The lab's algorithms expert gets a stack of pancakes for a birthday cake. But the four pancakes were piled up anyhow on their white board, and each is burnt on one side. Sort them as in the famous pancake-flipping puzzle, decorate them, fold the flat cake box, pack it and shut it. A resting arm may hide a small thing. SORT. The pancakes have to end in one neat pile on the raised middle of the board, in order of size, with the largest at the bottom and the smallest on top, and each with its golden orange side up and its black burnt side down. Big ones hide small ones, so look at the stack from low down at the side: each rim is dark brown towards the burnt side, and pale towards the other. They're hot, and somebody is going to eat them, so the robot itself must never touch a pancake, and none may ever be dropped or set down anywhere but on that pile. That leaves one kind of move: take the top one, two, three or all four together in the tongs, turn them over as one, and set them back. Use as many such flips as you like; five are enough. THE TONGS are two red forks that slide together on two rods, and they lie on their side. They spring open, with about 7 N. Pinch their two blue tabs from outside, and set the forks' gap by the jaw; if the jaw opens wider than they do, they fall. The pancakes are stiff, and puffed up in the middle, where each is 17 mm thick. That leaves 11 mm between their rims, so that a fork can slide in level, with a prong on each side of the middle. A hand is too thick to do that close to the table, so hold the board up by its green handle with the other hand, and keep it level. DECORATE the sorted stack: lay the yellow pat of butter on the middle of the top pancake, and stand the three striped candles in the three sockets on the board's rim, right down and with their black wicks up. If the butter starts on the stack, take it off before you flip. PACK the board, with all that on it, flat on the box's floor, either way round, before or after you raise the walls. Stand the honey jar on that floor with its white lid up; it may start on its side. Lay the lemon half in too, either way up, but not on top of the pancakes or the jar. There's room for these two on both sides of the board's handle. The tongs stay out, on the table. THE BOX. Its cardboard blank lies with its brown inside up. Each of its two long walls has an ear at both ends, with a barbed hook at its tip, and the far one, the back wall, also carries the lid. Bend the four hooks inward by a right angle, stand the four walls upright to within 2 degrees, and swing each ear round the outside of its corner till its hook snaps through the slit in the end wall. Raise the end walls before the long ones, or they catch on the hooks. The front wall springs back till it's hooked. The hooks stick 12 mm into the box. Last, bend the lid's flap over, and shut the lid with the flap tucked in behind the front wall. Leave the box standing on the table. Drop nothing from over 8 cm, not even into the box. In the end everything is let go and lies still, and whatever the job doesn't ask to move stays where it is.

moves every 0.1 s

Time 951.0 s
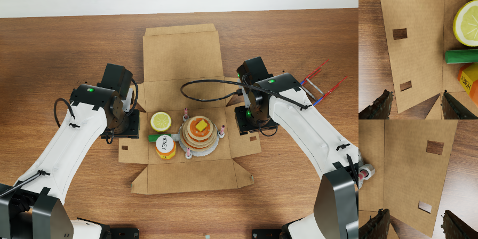C569 R541689319501599513599497516048 L454689314502599515600499494048

R496496533506500508500 L496507528503502497500
R495497533506499508500 L496508528503503497500
R495496538507499509500 L496510534505503496500
R496498547508500510500 L494511542506502496500
R497497533506500508500 L496511527503502497500
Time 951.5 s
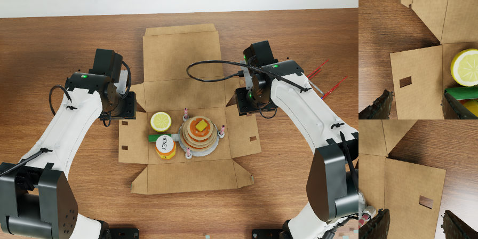C569 R541691333495597522599502515048 L452690328506597525600495494048

R496498533506500509500 L496512527503502497500
R495498537507500509500 L496512531504502496500
R496499541508500509500 L495514535505502496500
R497499533506500508500 L496514528503502497500
R497498527505499508500 L497513522502502497500
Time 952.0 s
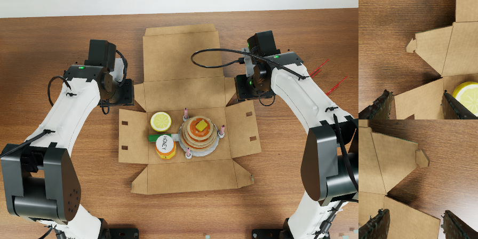C569 R541693345489595529599508513048 L450693340510594533599491494048

R497497525505499507500 L498512519502502497500
R497497522504499507500 L497512517502502498500
R497497519504499506500 L498512514
R498496518504499506500 L498512512500502499500
R498495517504500505500 L498511512501502498500
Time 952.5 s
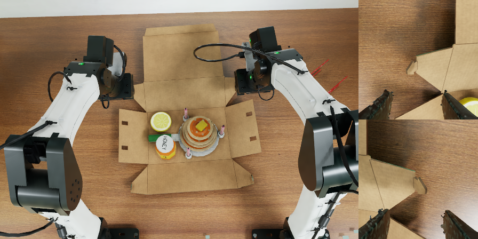C569 R541695350485594532598511514048 L450694345512592536599489493048

R498494515503500505500 L497511510
R498494511503499504500 L498510506
R499494509502499504500 L499510504
R499492506502500504500 L499508501
R499490503502500503500 L499507499499501501500
R499489503502500503500 L499507498
R499490503502500503500 L499507498
R499490503502500503500 L499507499
R499490503502500503500 L499507499
R499490503502500503500 L499507499
R499490503502500503500 L499507499
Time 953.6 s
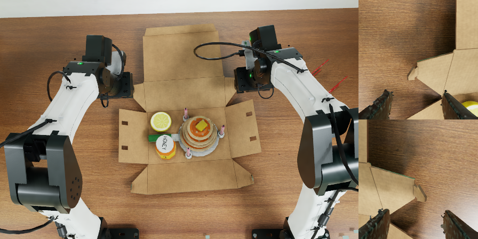C569 R540695352485593533598511514048 L450695346513592537599488493048

R499490503502500503500 L499507499
R500490503502500503500 L499507498
R500490503502500502500 L499507498
R499491502 L499507497
R499491502 L499507497
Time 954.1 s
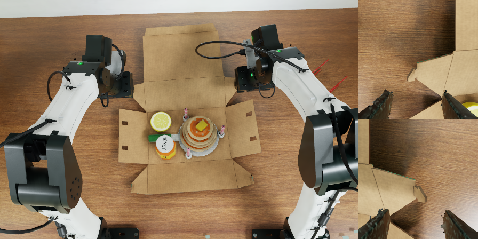C569 R541695352483593533598513514048 L450695347513592537599489493048

R499492502 L499507497
R499492502 L499507497
R499492502 L499507497
R500492502 L499507497
R499492502 L499506498
R499492502 L499505499
R499492501 L500504499
R500493501 L500503499
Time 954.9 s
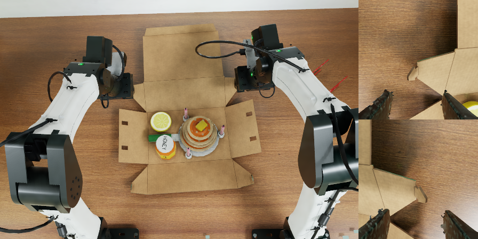C569 R540694352483593533598514514048 L449696346513592537599489492048

R500493501 L500503499
R500493501 L500502499
R500493501 L500502500
R500493501
R500494501
R500496501
R500498501
hold
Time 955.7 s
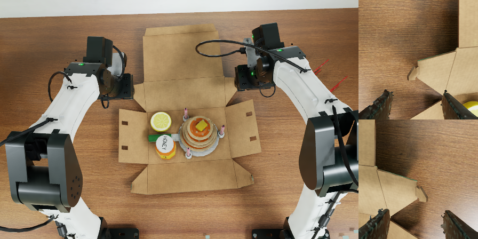C569 R540693352482592534598514514048 L449696346513592536599489492048

hold
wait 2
R499503504501500500500 L500504505
R498505507 L501507508501500500500
R497508509502500501500 L502508511
R497510510 L502505511502499500500
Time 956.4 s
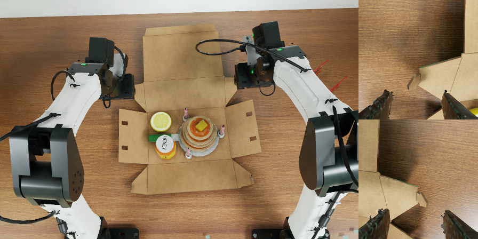C569 R540692354482591537598514514048 L450700348513592536599489492048

R497513506 L501501508
R498516504 L501499507
R497519505 L501500507
R497522504 L501503507
R497525504497500500500 L502505507
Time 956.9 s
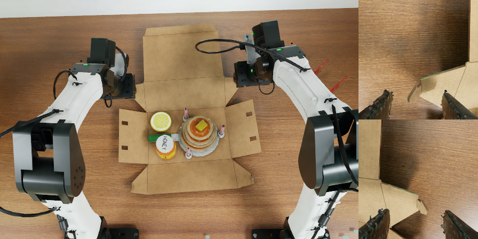C569 R540692356481590539598514515048 L450702350513592537599489492048

R497524502497500499500 L501503506
R498522501496500499500 L501500504
R498520499496500499500 L501497504
R498519500496500499500 L501497503
R498519499496500499500 L501497503
R498519499497500499500 L501497503
R498519499496500499500 L501497503
R498519498496500499500 L501497503
R499519499496500499500 L501497503
R499519499496500499500 L501497503
R498519499496500499500 L502497503
R498519499496500499500 L502497503
R498519499496500499500 L501497503
R498519498496500499500 L501497503
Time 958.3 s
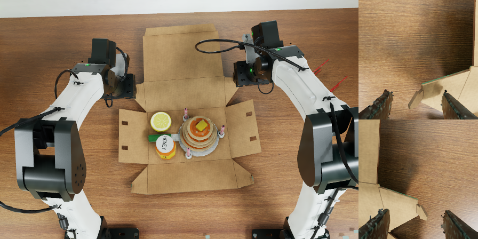C569 R540694356481590539598514515048 L450703350513592537599489492048

R498519498496500499500 L502497503
R499516498497500500500 L502497503
R500513499 L502497503
R499513499 L502497503
R498513498 L502497503
R498512498 L502497503
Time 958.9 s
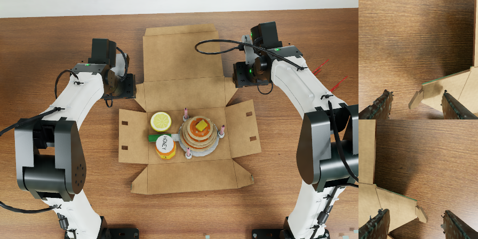C569 R540695356481591538598514515048 L450703350513592537599489493048

R498513498 L502497503
R498513498 L501497503
R498512498 L500497503
R499513498 L500498502
R499513498 L500498501
R498512498 L500498501
R498513498 L500498501
R498513498
R498513498
R498513498
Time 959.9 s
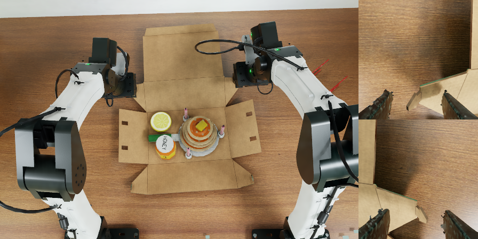C569 R540695357481590538598514515048 L450703351513592537599489493048

R498517496497500499500
R498519493495500499500
R499519491495501499500
R499516492496501499500
R499513492496500499500
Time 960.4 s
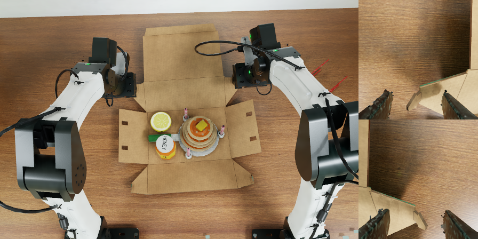C569 R539697357481591537598514515048 L450703351513592537599489493048

R499513492496500499500
R500507495498500499500
R501501498499500500500
R501501498
R501501498
R500501497
R500501497
R500501497
R500501497
R500501497
R500501497
R500501498
R500501498
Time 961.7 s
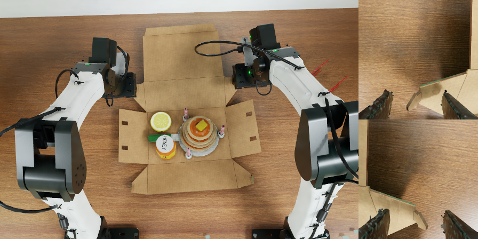C569 R539698357481591537598514515048 L450703351513592537599489493048

hold
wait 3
R500501499500501500460 L500500500501500500460
R500501499500501500460 L500500500501500500460
R501501499500501500475 L500500500500500500475
R501501499500500500493 L500500498500500500493
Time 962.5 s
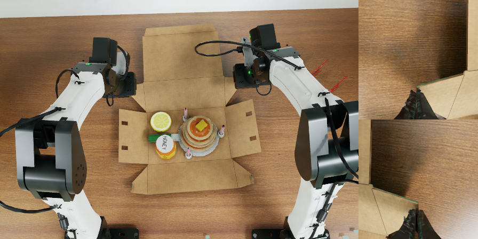C569 R539698356480591536598516515002 L450702351513592538599489493002

R502501499 L499501499
R503501499 L499501499
R503501499 L499501498
R503501499500505493499 L499501498499497505499
R502501499501508488499 L499501498499494510499
R502501500501511484499 L499500499499491515499
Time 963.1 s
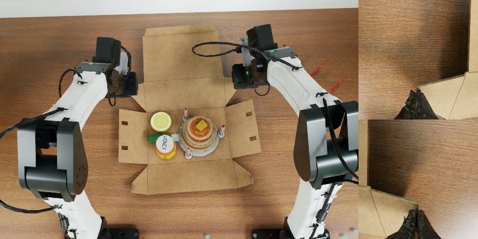C569 R539698356486592537599511512002 L451702351507592538600494496002

R502499501502512482499 L499501499499489517499
R502499502502513481499 L498501500499488517499
R502499502502513480499 L497503501499488518499
R503501504502513480499 L497504501499487518499
R503502504503513480499 L497504501499487518499
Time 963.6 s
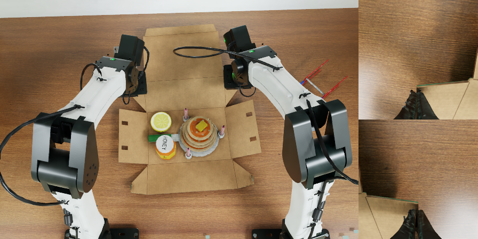C569 R536697356511592538599488498002 L452701351481592535598517509002

R503502504503513480499 L496503501499487518499
R502502504503513481499 L496503501500487518499
R502502504503510486499 L496503501500491513499
R503502504503506491499 L496503501501494508499
R503501504503504494499 L496503500501496504499
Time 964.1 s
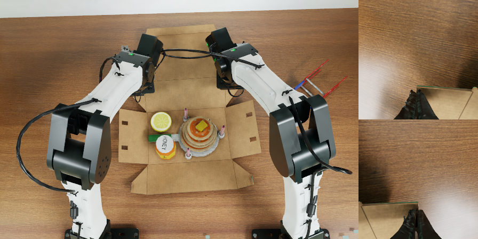C569 R535698356529588537596473489002 L453701351464588531593532517002

R502501503502503496499 L496503500501497503499
R502501503502503496499 L496503500501497503499
R502501504502503496499 L496503500500497503499
R502501504502503496499 L496503500500497502499
R502501504502502496499 L496503500500497502499
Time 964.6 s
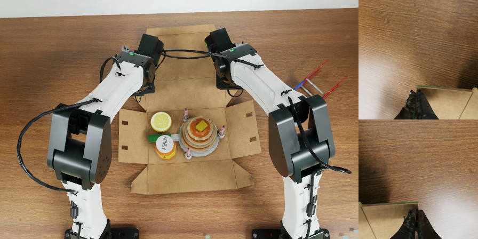C569 R535698356530588537595472488002 L454701351463587531593533518002

R502501504502502497499 L496503500500497502499
R502501504502502497499 L496503500501497502499
R502501503502502497499 L496503500501497502499
R502501503502502497499 L496503500500497502499
R502501503501502497499 L495503500500497502499
R503501503501502496499 L496503500500497502499
R502501504502502497499 L496503500500497502499
R502501504502502497499 L496503500501498502499
R502501504502502497499 L496503500501498502499
R502501503502502497499 L495503500500498502499
R502501503502502497499 L495503500500497502499
R501501501501501498499 L498501500500499501499
R500500499500500500499 L500500500500500500499
R500500499500500500523 L500500500500500500523
R500500499500500500523 L500500500500500500523
R500501499500500499514 L500500500500500500514
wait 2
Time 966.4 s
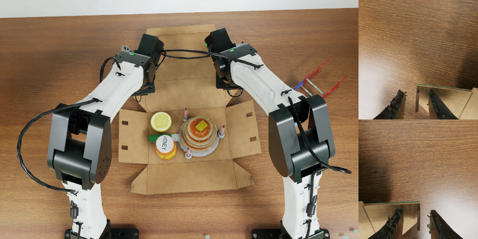C569 R535698356529588537596473488024 L454701351463587532593533518024

hold
R495484496502500499500 L507485499502500499500
R489469492504500500500 L515470499505500499500
R485462492505501501500 L518465496505500499500
R484455497508501502500 L517464495505499499500
R494462496508501510512 L505471489504500491512
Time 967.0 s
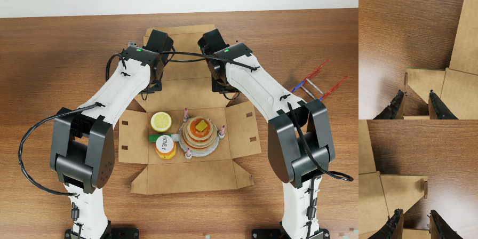C569 R531693351529589534596472491027 L460694350465588533594531516027

R504472490506500518512 L496479484504501483512
R510483481502498524505 L491488477502503477505
R513491479499496527500 L487496474500505476500
R509496478498494528500 L489503473498507475500
R504497478498493529500 L493506472497509475500
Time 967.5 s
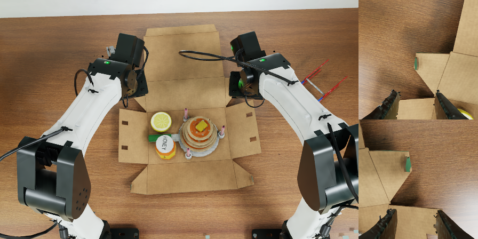C569 R539689343504593535599500490035 L455689343489591539598504518035

R502496479499492529500 L495506472498510474500
R501495480500491530500 L496505472499510473500
R500495480501491530500 L498505472500510472500
R499495480501491531500 L499505473500511472500
R499495480502491531500 L501505473501511472500
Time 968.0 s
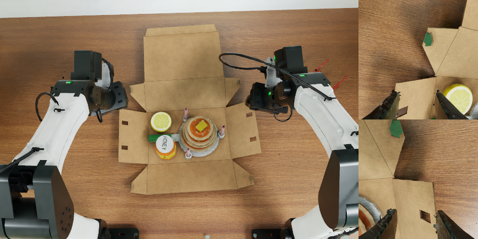C569 R546691334470590531594534492035 L448692335520590539595473513035

R499494481503491531500 L501504473502511471500
R499495481503491531500 L502507472501511470500
R500495482504491532500 L502509472501511470500
R501497483504491532500 L503509473502511470500
R501501482503492532500 L503511473502510469500
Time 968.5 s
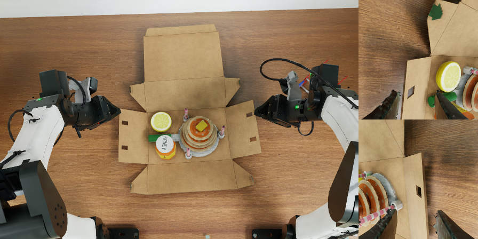C569 R553694326438573528575565495035 L443696327550578537582443508035

R502505484502492532500 L502512472502510468500
R504504488504493531500 L501510473503509468500
R502499497507495522500 L499505480507508470500
R500491507511496513500 L497501486510507474500
R498487511512498507500 L498497494512505481500
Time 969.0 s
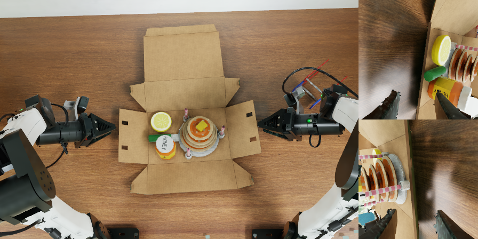C569 R556699320419555522555583495035 L440703317576557531558419507035

R502493512508499503500 L499492502514503488500
R505498512505499500500 L500490505511502493500
R505499511505500500500 L501492503507500494500
R505499510504500500500 L500497500504499495500
R504499508503500500500 L500501496502499496500
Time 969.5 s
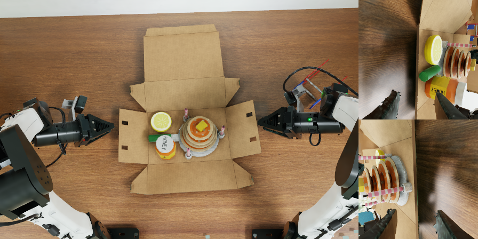C569 R556699321418553522554584498035 L439702318579552533555417498035

R504499508503500500500 L500504494501499497500
R504498508504500500500 L500506492500499497500
R504498508504500500500 L501506491499499496500
R504498508504500500500 L502506492499499496500
R504498508503500500500 L502505492499499496500
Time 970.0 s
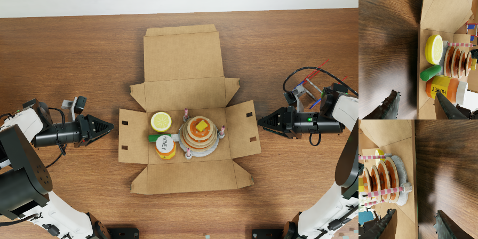C569 R556699322418553522555584498035 L439702318579551533555417498035

R504498508503501500500 L502505492499499496500
R504499507 L502505493499499496500
R503499505 L502505493499499497500
R503499504 L502505493499499497500
R502499504 L502505493499499496500
R502499504 L502504493498499496500
R502499504 L502504493498499496500
R502499504 L501504493499499497500
R502499504 L501504494499499497500
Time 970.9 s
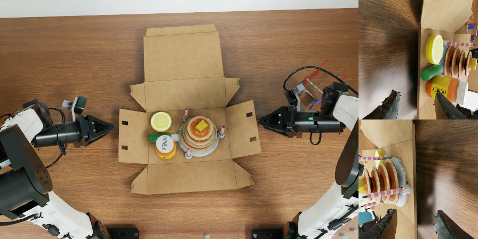C569 R556699322419553523555584499035 L439702318579551533555417498035

R502499504 L501504493499499497500
R501499503 L501504493499499497500
R501499503 L501504493499499497500
R501498503 L502504493499499497500
R501498503 L501504493499499497500
R500498503 L501503495499499497500
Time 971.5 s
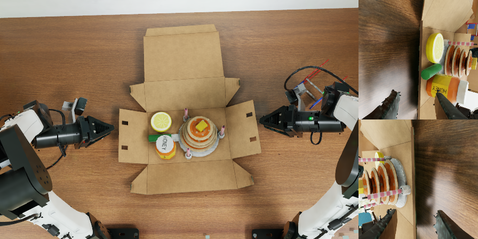C569 R557699323419553524555584499035 L439702317579551533555416499035

R500499502 L501503496500499497500
R500499502 L501503496
R500499502 L502503495499499497500
R500499502 L502502496499499497500
R500499502 L501502496499499497500
R500499502 L501502496500499497500
R500498502 L501502496500499497500
R500498502 L501502496499499497500
L502502496499499497500
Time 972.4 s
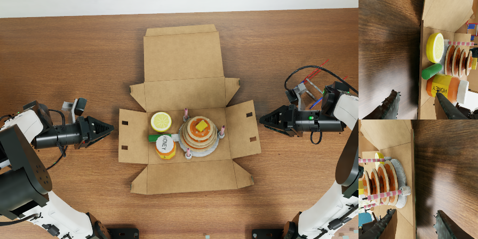C569 R557699323419553524555584499035 L439702317579551533555416499035

L502502496
L502502496500499497500
R494502503501500502500 L508506499500499497500
R488505505 L515509502500499497500
R488505502 L514506500498499496500
R484507497496499503500 L518504499496499494500
R483509495496499504500 L517504501498499494500
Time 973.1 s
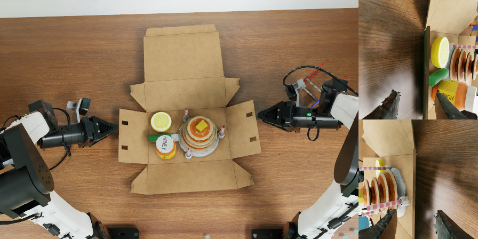C569 R556700327419552528555584503035 L441706319578552535557418496035

R482510494496498504500 L519504500498499494500
R485508491495499503500 L516501498497499494500
R486508491495499502500 L514500497497499494500
R487508492496499502500 L513500499498499494500
R486508492496499502500 L514500499498499494500
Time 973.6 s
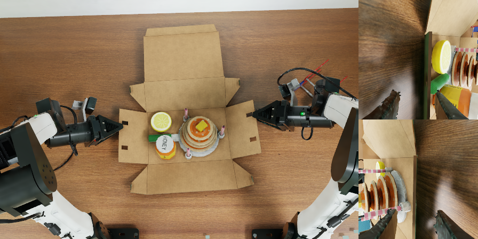C569 R553701328418550527553585503035 L445708321578552535556418497035

R486508492496499503500 L515500498498499494500
R486509492495499503500 L515501498498499494500
R488508491495499502500 L513499497498500494500
R490507490496498502500 L511497496498500494500
R492505489496498501500 L509497496498500495500
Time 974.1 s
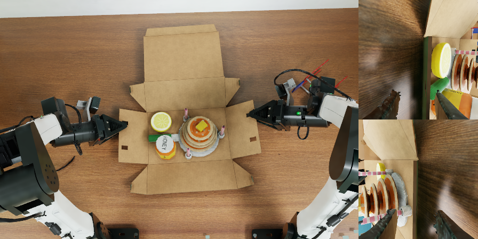C569 R551702329417550527552585502035 L447709322578551535556417497035

R492505490497498501500 L508498495499500495500
R493505491497498501500 L507497495499500495500
R493505490497498501500 L507497495499500495500
R493504491497498501500 L507497496499500495500
R493504491 L507497496499500495500
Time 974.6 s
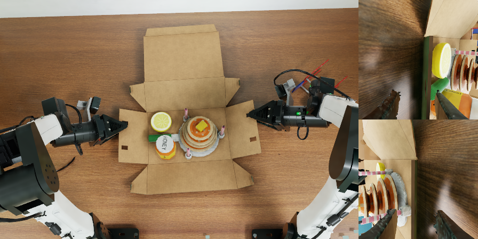C569 R551703329417549527552586502035 L447709321578551535555417498035

R493504492 L507497496499501496500
R493504491 L507497496500501496500
R493504491 L507497496500501496500
R493504491 L507497496500501496500
R493504491 L507497496500501496500
R493504491 L507497496500501496500
R494503492 L507497496500501496500
R497502494 L507497496500501496500
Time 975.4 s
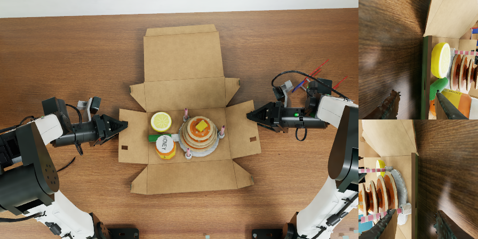C569 R549703328417549525551586502035 L448709321579551535555416498035

R498501497 L506497496500500496500
R499501497 L504498497
R499501497 L502498499
R499501497 L501497500
R499501497 L501498500
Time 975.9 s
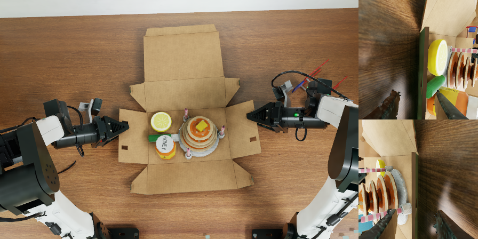C569 R549703328417549525551586502035 L449709320580549535552415498035

R499501497
R499501497
R499501498 L500498501
L500498501
L500498501
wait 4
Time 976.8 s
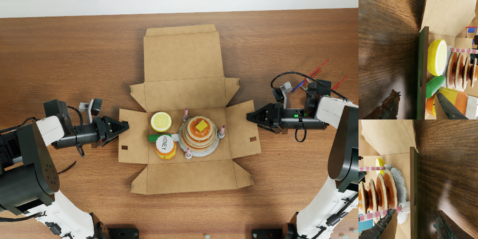C569 R549704327416549524551586501035 L449709320580548535552415499035

R500499500501500500465 L500499500500500500465
R500499500500500500465 L500499500500500500465
R500499501501500500490 L500499500500500500489
hold
hold
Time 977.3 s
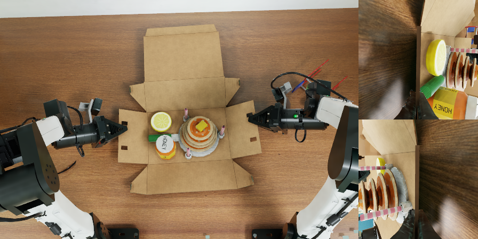C569 R549704327416549524551586502002 L449709320580548535552415498002

hold
R499496501501501491499 L501498500499500509499
R497491501502501484499 L503496500498500517499
R495487500503502476499 L505494499497499524499
R495485501503502472499 L506494498496498526499
R494481505505503471499 L506491502498498527499
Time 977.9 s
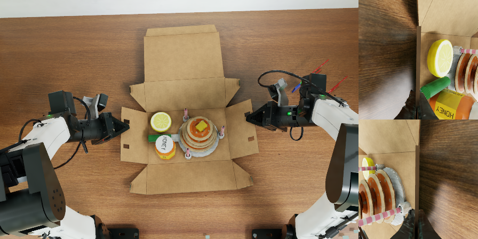C569 R546700326429565525568573503002 L451704321567566534571429499003

R494477509507503472499 L506487507500498526499
R494478509507503473499 L507487507500498526499
R493478509506503474499 L508487508500498526499
R491479510507502474499 L509487508500497526499
R490479510507502474499 L509487508501497526499
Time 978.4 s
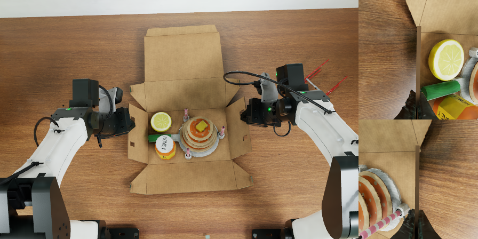C569 R539695326455585527589546503002 L457700321540586532591458500003

R490485509506502474499 L510492507499498526499
R489490509505502474499 L511497506498498526499
R489490509505502474499 L512498507499498526499
R489491508505502475499 L512499508499498524499
R492492509505502482499 L507499507500498517499
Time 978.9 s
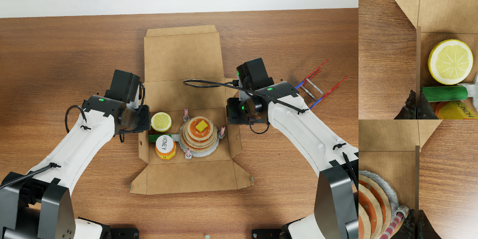C569 R532692325484595528599515504002 L463697321510595530599490500003

R493493509506502485499 L506500507500498516499
R494493509505501486499 L507501507499499515499
R494493509505501485499 L507500508500499516499
R495493509505501488499 L505500507500499511499
R498493509505501492499 L502501506501499507499
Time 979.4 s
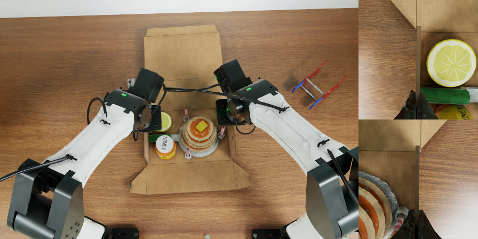C569 R528692325499596529600500504002 L466697321494596529600506500003

R500493509504501495499 L500500506501499504499
R500495507503500497499 L500500504500499502499
R499497505502500499499 L501499503500499500499
R498500503501500499499 L502499501
R499500501 L502499501500500499499
hold
L502499501
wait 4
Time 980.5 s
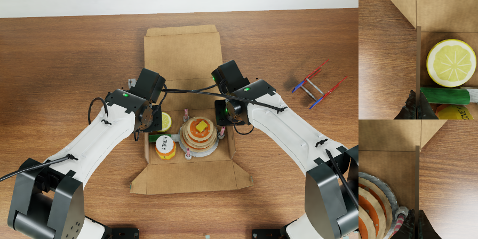C569 R528692325500595530600499504002 L466697321494596529600507500003

hold
L502499501
hold
hold
hold
